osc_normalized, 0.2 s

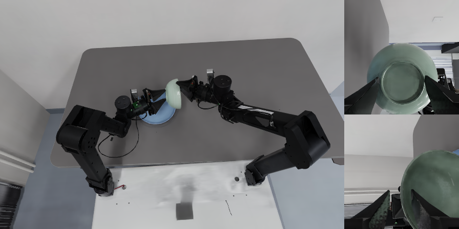R 346 -19 218, 53 83 -15, -1 -17 -99, 29. L 347 48 153, 48 -88 -2, 2 -1 100, 61. Camera -131 22 843, 48 -1 -88, -6 -100 -2

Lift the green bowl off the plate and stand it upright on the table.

[0.016, 0.032, -0.009, 0.000, 0.000, 0.000, 0.38, 0.000, 0.000, 0.000, 0.000, 0.000, 0.000, 0.11]
